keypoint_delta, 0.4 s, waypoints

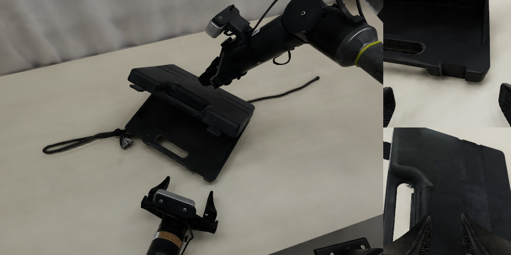R 37 447 362, -64 76 12, 48 28 83, 28. L -8 610 157, 27 46 84, 95 3 -32, 99. Camera 656, 0 89 47, 100 0 0

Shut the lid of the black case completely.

R500500500502502502498500495 L519527531505501496498500502
